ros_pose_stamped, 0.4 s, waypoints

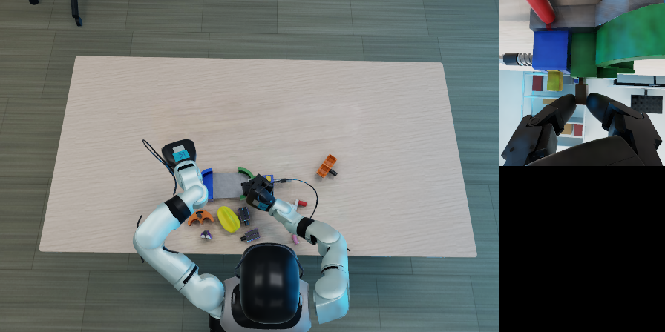R 358 19 96, 89 -5 -45, 4 100 -4, 11, tips -10 73 124, -8 91 122, -47 42 56. L 354 231 261, 1 1 -100, 98 18 1, 0, tips 8 78 122, 8 84 125, 46 40 54. Camera 59 57 1200, 30 0 -95, 3 -100 1
right_pose: {position: {x: 0.3579, y: 0.0192, z: 0.0962}, orientation: {x: 0.005, y: 0.853, z: -0.028, w: 0.521}}
right_gripper: {position: 0.0112}
right_thumb: {thumb_x: -0.0098, thumb_y: 0.0728, thumb_z: 0.1241}
right_index: {index_x: -0.0085, index_y: 0.0912, index_z: 0.1217}
right_middle: {middle_x: -0.0469, middle_y: 0.0423, middle_z: 0.0556}
left_pose: {position: {x: 0.3537, y: 0.2312, z: 0.2607}, orientation: {x: 0.640, y: 0.768, z: 0.008, w: 0.000}}
left_gripper: {position: 0.0000}
left_thumb: {thumb_x: 0.0080, thumb_y: 0.0777, thumb_z: 0.1218}
left_index: {index_x: 0.0078, index_y: 0.0843, index_z: 0.1250}
left_middle: {middle_x: 0.0458, middle_y: 0.0396, middle_z: 0.0541}

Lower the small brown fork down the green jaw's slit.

right_pose: {position: {x: 0.3555, y: 0.0173, z: 0.0849}, orientation: {x: 0.022, y: 0.857, z: -0.044, w: 0.512}}
right_gripper: {position: 0.0000}
right_thumb: {thumb_x: -0.0098, thumb_y: 0.0730, thumb_z: 0.1240}
right_index: {index_x: -0.0087, index_y: 0.0920, index_z: 0.1220}
left_pose: {position: {x: 0.3538, y: 0.2311, z: 0.2609}, orientation: {x: 0.640, y: 0.768, z: 0.008, w: 0.000}}
left_thumb: {thumb_x: 0.0079, thumb_y: 0.0779, thumb_z: 0.1216}
left_index: {index_x: 0.0078, index_y: 0.0845, index_z: 0.1251}
